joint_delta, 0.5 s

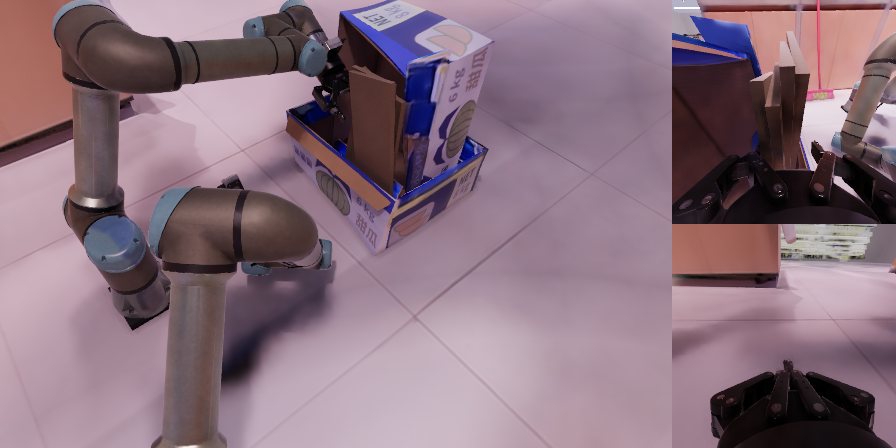R joints 137 -39 98 -195 -58 -207, 313 440 24, 2 81 -59, 100 -2 0, 0. L joints 92 -68 84 -98 -151 -77, 618 228 321, -5 -87 -48, -100 8 -4, 75. Camera -6 -471 1009, 40 50 -76, 78 -62 0

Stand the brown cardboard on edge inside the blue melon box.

L548519409654511594499
